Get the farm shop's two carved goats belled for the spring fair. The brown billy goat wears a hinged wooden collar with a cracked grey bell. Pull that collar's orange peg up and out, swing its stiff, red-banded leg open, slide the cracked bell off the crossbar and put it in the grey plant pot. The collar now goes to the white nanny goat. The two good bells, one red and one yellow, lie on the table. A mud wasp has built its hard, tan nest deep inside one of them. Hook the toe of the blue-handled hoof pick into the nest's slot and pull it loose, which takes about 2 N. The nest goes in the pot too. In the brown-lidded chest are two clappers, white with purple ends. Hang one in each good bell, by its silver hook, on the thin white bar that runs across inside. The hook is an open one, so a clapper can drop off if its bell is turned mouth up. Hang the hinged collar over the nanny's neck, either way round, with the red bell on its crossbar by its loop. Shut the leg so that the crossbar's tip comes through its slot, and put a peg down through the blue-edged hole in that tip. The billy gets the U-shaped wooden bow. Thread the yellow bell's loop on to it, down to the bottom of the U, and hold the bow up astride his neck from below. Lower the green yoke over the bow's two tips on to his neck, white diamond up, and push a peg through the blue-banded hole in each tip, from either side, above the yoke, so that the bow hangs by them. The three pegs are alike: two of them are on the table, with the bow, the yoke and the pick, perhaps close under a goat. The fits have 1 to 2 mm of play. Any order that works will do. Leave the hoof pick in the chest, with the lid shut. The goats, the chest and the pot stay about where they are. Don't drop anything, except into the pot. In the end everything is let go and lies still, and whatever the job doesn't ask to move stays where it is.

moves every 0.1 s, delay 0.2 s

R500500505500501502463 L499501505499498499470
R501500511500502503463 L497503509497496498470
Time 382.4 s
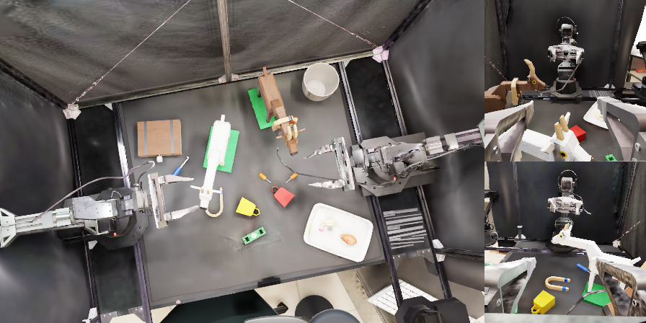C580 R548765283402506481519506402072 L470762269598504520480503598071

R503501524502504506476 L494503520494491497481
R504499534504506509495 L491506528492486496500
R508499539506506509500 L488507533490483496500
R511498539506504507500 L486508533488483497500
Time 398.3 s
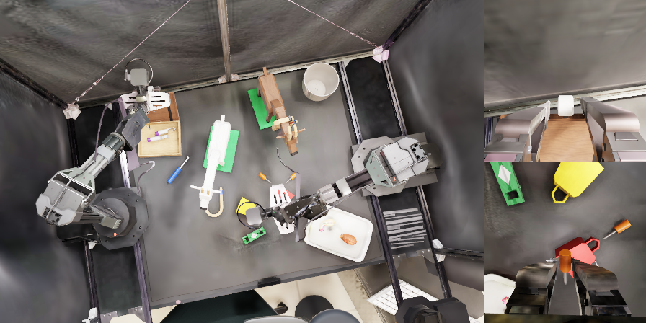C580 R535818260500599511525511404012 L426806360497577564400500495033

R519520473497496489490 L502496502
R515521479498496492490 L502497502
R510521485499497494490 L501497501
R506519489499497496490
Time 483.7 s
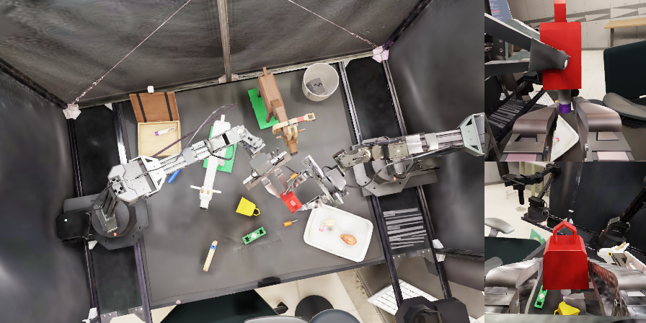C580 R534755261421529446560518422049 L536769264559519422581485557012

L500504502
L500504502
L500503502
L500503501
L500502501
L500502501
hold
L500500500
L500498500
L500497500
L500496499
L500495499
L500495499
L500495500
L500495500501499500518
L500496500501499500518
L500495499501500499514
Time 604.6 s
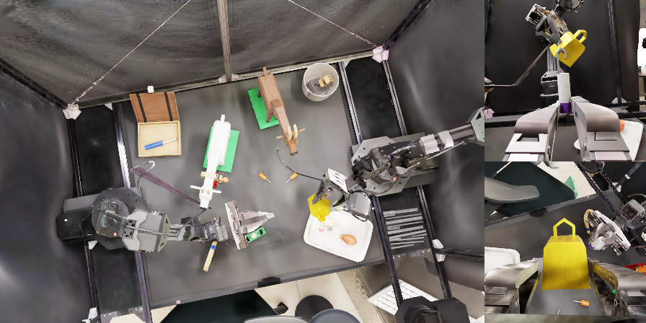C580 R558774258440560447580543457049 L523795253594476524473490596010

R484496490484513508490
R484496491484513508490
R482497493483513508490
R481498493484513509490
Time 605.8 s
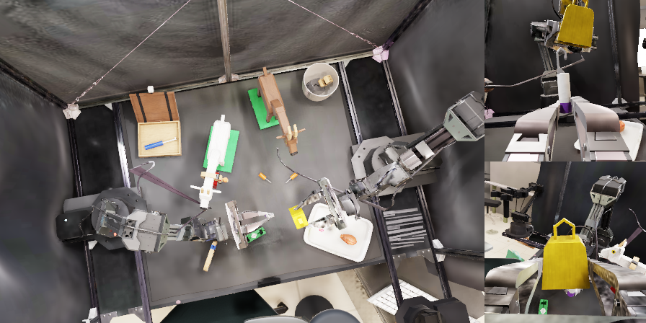C580 R541768250408502462538521410049 L523795253594476524473490596010

R491501500492504506490
R492500499492504506490
R492501500493504506490
R493500499493503505490
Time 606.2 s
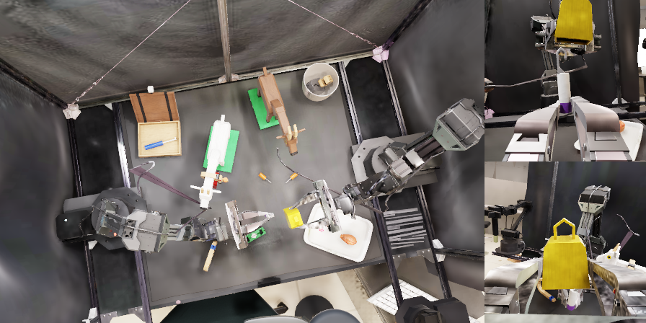C580 R537768251406491467531514406049 L523795253594476524473490596010

R492499500493503505490
R495499499495502504490
R497496498497501503490
R498496498
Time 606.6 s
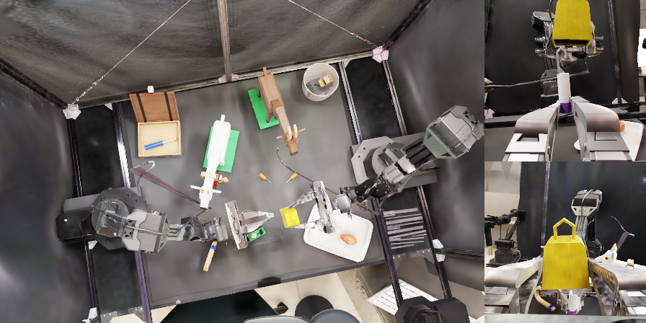C580 R535769251405485471528509404049 L523795253594476524473490596010

R499497498
R499497498
R499497498
R499498498
hold
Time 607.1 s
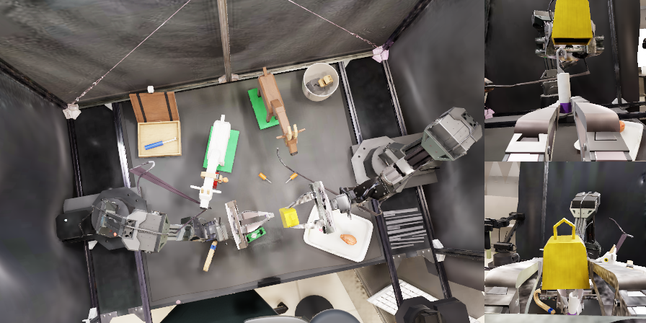C580 R535769251405484472527508404049 L523795253594476524473490596010

hold
hold
hold
L503500502
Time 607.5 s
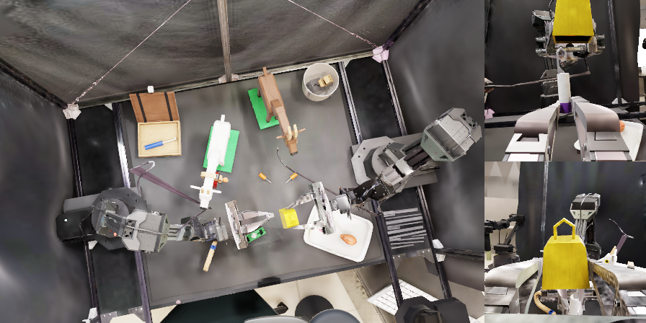C580 R535768250405484472527508404049 L523795253594476524473490596010

L506499502501501500490
L505500502
L506501504
L507501504502500500490
L508502503
L508503504503500501490
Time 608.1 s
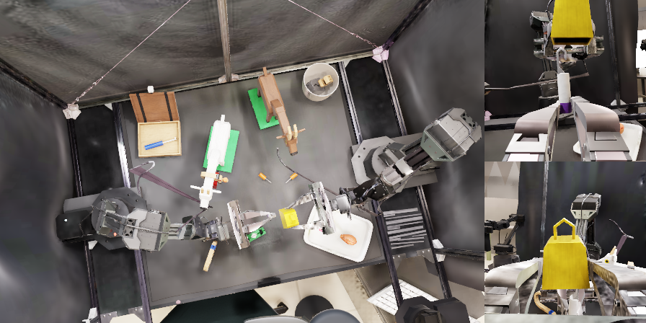C580 R535768250405484472527508404049 L525794253594474523474490596010

L509505505504500501490
L508507504503500502490
L508507504503500502490
L508507504503500501490
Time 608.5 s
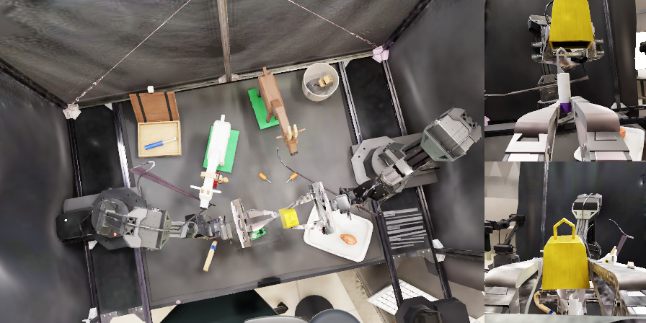C580 R535768250405484472527508404049 L528793254594473521475488596010

L508508504503500501490
L508507505503499502490
L509506504503500502490
L508506503503500502490
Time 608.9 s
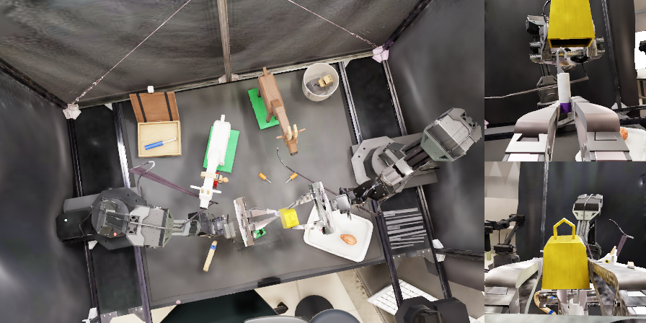C580 R535768250405484472527508404049 L530793255594472520475486596010

L505504503
L503502502
L502501501
L502497501
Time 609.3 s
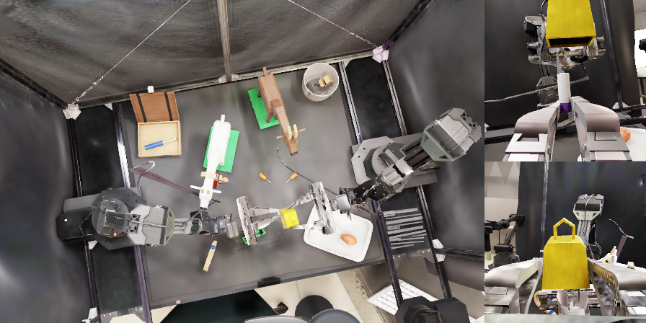C580 R535768250405484472527508404049 L532793255594473519476484596010

L502493501
L502492501
L501491501
L501490500
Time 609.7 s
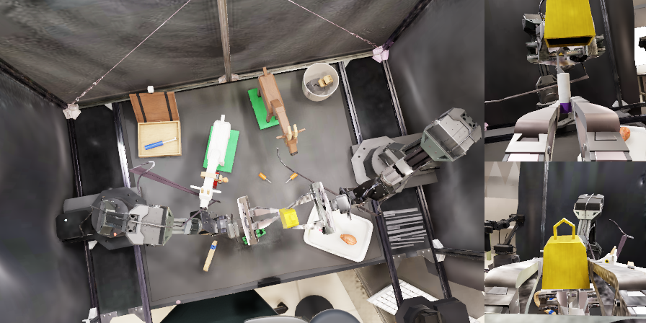C580 R535768250405484472527508404049 L532792255595474519476484596010

L501491500
L501491501
L501491500
L501491500
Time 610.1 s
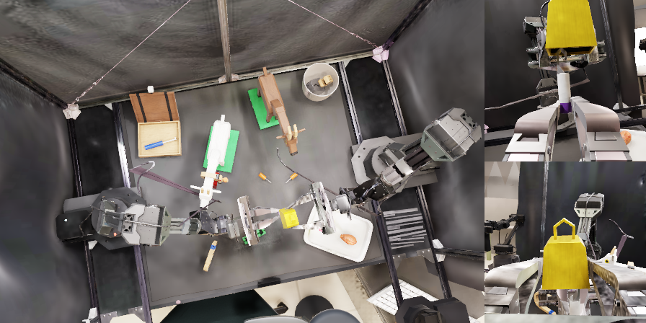C580 R535768250405484472527508404049 L532789255594474519476484596010

L502491500
L502491500
L502491500
L501491500
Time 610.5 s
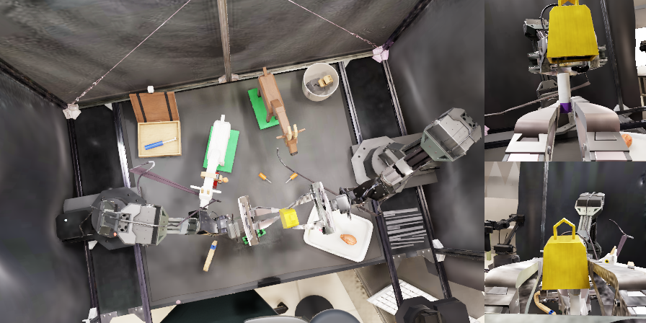C580 R535768250405484472527508404049 L533786255595474520476484596010

L502490499
L502491499
L502491499
L502490498
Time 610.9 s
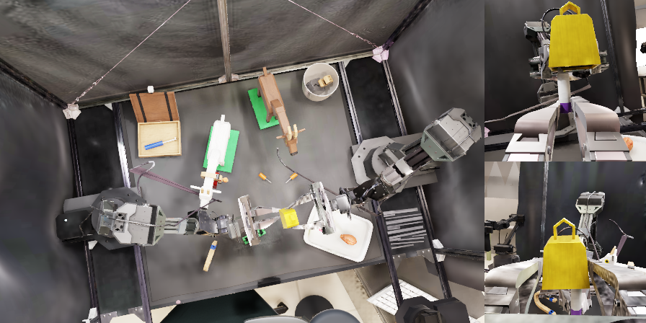C580 R535768250405484472527508404049 L533784255594474520476484596010

L502491498
L502491498
L502490498
L502490498
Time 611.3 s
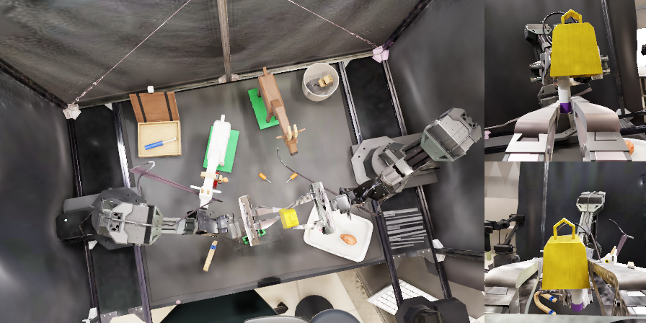C580 R535768250405484472527508404049 L533781256594474520475484596010

L502490497
L502491497
L502492498
L502493498
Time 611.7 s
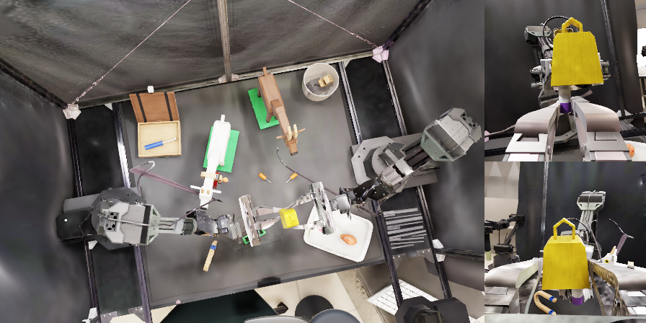C580 R535768250405484472527508404049 L533779255594474520475484596010

L501492499
L502494497
L502496496
L503498493
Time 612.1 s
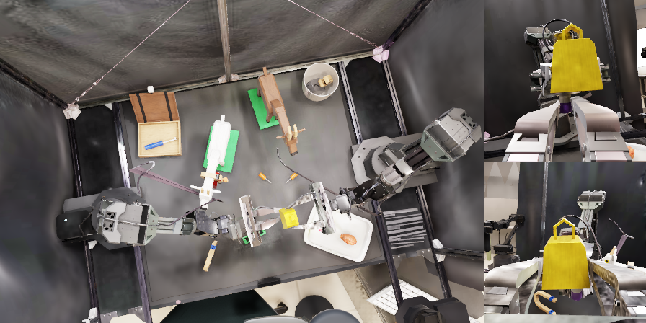C580 R535768250405484472527508404049 L534777255595474520475484596010

L503498491
L503498489
L504500489
L504500488
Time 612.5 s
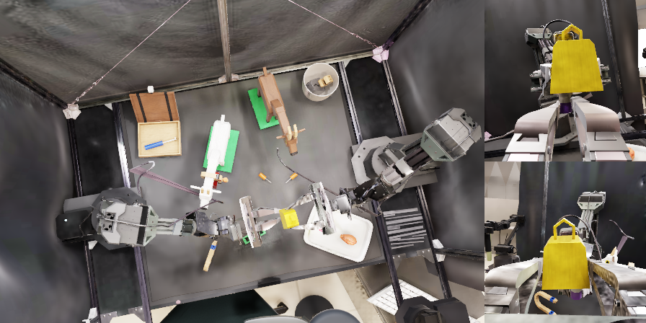C580 R535768250406483471528508404049 L534777255594474521474484595010

R500503502 L504501488
R500502502 L504500489
R500502502 L503503489
R500503502 L503506490
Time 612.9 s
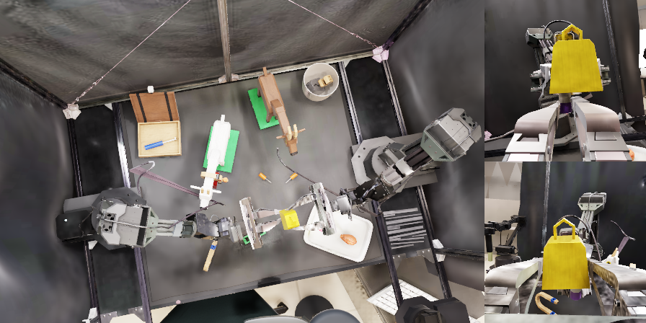C580 R535767250406483471528508404049 L534777254594474522474485595010

R500503502 L502508492
R500502502 L501510494
L501510495
L501513496
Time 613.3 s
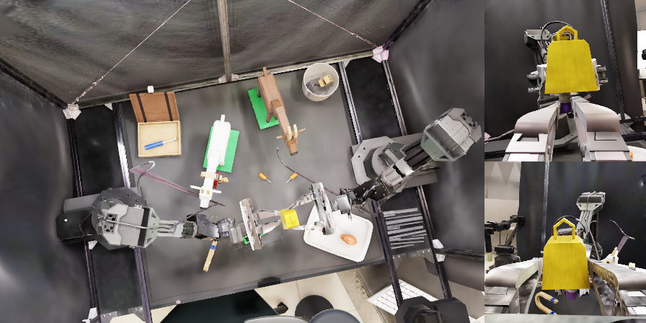C580 R535768250406483472527507404049 L534777253594473521474484595010

L501515497
L501514497
L500514498
L500515499
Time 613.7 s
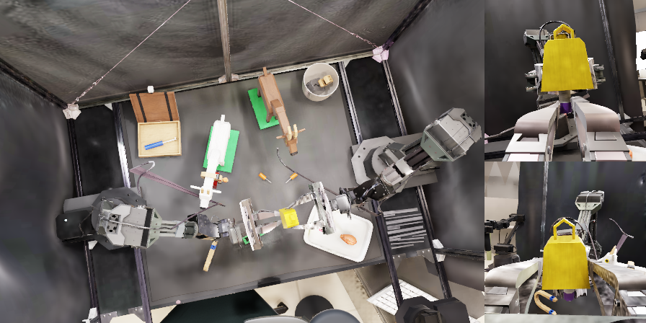C580 R535768250405484472527508404049 L534779253594472520474484595010

L500514499
R500499498 L500512500
R500499498 L500512500
R500499498 L500511500
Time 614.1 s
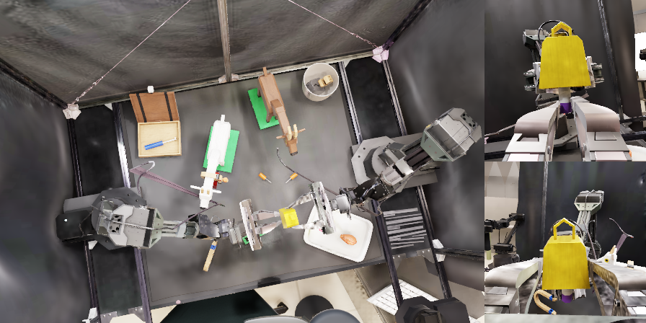C580 R535769251405484472527508404049 L534779252594471520475484595010

R500499499 L500512500
L500512500
L500509500
L500505501
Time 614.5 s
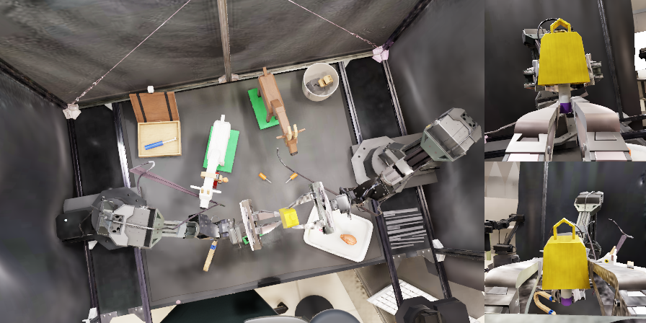C580 R535768251405484472527508404049 L534781252594472520475484595010

L500504500
L500504500
L500504500
L500503500
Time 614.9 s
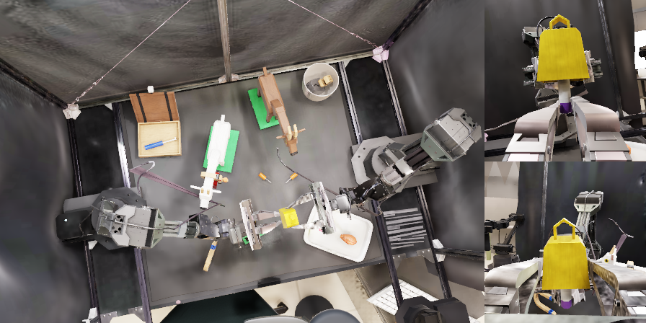C580 R535769250405484472527507404049 L534782252594472520475483595010

L500503500
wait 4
L500500500
hold
L501498500
L501497500
L501495500
L501495500
R499499502 L500495500
L500496500
L500495501500500499520
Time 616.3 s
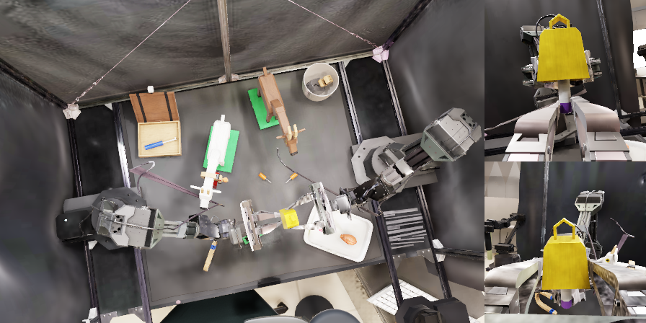C580 R535769250405484472528508404049 L534782252594473519476483596010

L500495501500500499520
L500495500500500499516
L500493500
R499502502 L500493500
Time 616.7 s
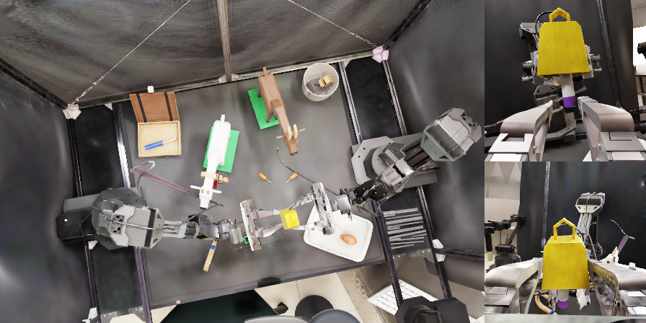C580 R535768250406483471528508404049 L534783252595475519476483596028

R499502502 L500492500
R500502501 L500493500
L500494499
L500495500
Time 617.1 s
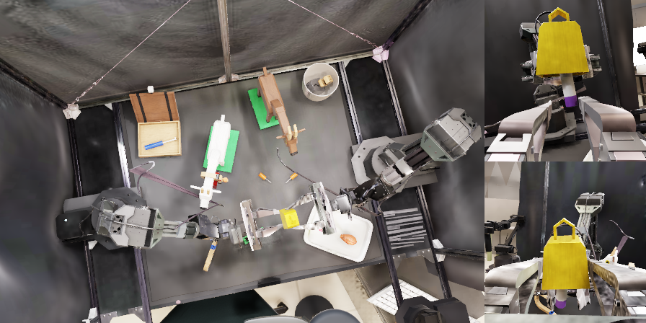C580 R535768250406483472527508404049 L534782252595474519476483596028

L500496500
L500498501
L496501499
L492504499
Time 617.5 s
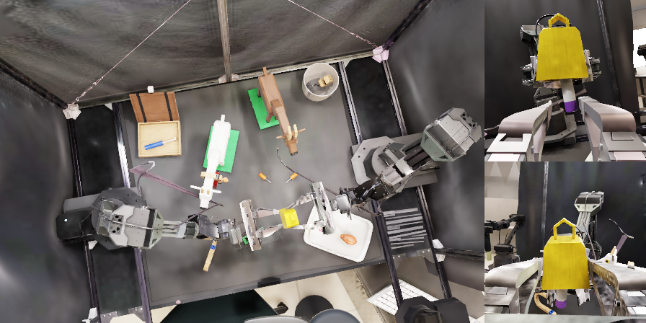C580 R535768250405484472527508404049 L534781252595474519476483596028

L483510497499500501515
L477517495497500503515
L478519493493502507509
L483520492489503510500
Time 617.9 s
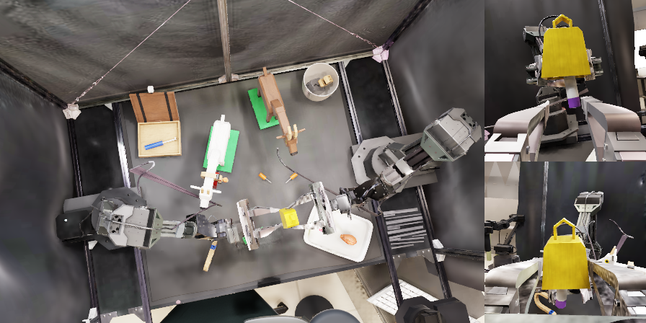C580 R535768250405484472527507404049 L530783252594474521475484595042

L487520494486503513500
L489523494485503515500
L490523493484503516500
L490524493484503516500
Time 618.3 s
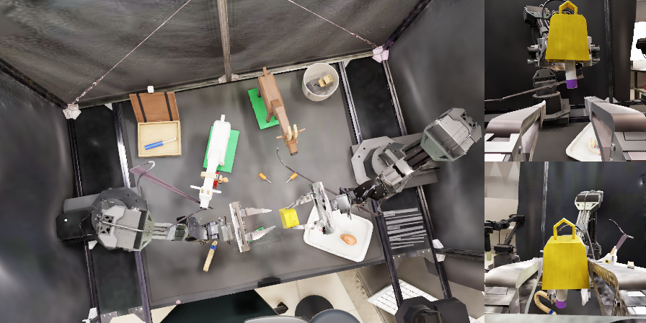C580 R535768250405484472527507404049 L525788251597488521479497598043

L489524493484503516500
L489524493485504515500
L489524492485504516500
L489525493485503516500
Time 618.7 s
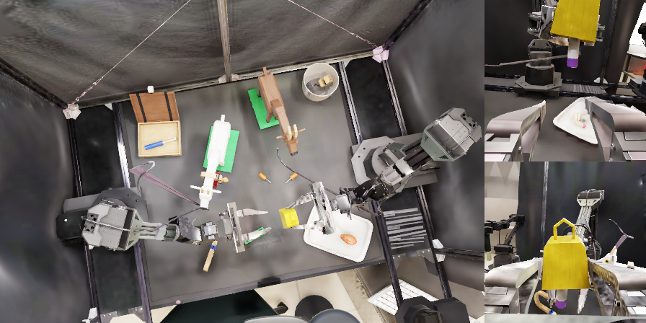C580 R535768250405484472527507404049 L523794249598508518481513597043

L489524493485503516500
L488524494485502516500
L488524494486502516500
L488524494486501516500
